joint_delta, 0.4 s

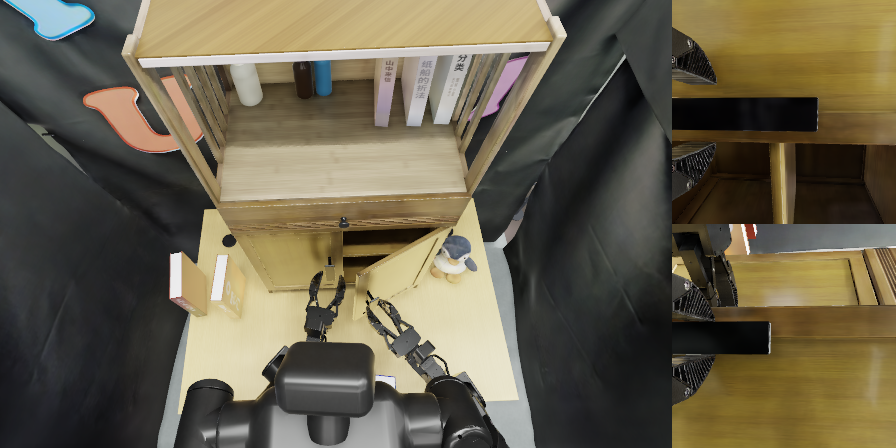R joints 44 -37 11 -118 -16 -30 9, 297 -123 323, 80 60 1, 60 -80 0, 30. L joints 15 17 -40 -105 0 -11 28, 404 0 286, 97 -26 0, -26 -97 0, 53. Camera 24 -26 1427, 44 0 -90, -3 -100 -2

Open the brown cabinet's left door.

R575410444557411378605492 L485518480498515501517480
